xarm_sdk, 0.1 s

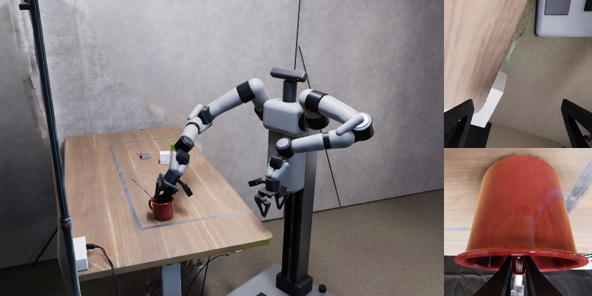R 646 -153 80, 52 -25 -82, 42 91 -1, 14. L 352 187 57, 2 1 -100, -100 -1 -2, 89. Base. Camera 1490 1099 841, -65 -68 -34, -72 69 0
right.set_servo_cartesian([645.7, -153.0, 79.7, -179.2, 35.1, 155.6])
right.set_gripper_position(128)
left.set_servo_cartesian([351.9, 187.3, 56.8, -178.7, 0.6, -89.6])
left.set_gripper_position(845)
base.move(0.0, 0.0, 0.0)

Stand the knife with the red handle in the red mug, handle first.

right.set_servo_cartesian([644.3, -152.6, 74.9, -179.2, 35.2, 155.5])
right.set_gripper_position(0)
left.set_servo_cartesian([351.9, 187.2, 56.8, -178.7, 0.6, -89.6])
